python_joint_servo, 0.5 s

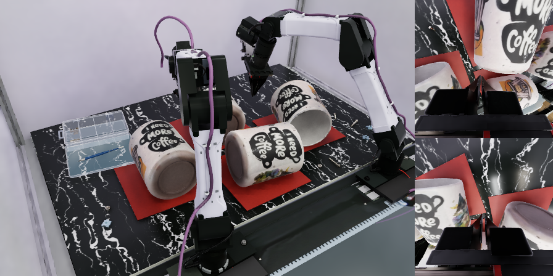R joints 21 125 117 -63 4 38, 434 -129 129, 31 3 -95, -25 -96 -12, 0. L joints -21 105 87 -46 12 -13, 370 118 133, 33 -35 -87, -24 -93 28, 0. Camera -424 576 752, 69 -41 -60, -52 -85 0
right.servo_j([0.363, 2.185, 2.038, -1.103, 0.075, 0.658])
right.gripper.move(0.000)
left.servo_j([-0.370, 1.831, 1.513, -0.801, 0.206, -0.227])
left.gripper.move(0.000)

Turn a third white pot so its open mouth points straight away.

right.servo_j([0.489, 1.989, 1.915, -1.210, 0.119, 0.661])
left.servo_j([-0.415, 1.781, 1.535, -0.873, 0.125, -0.207])
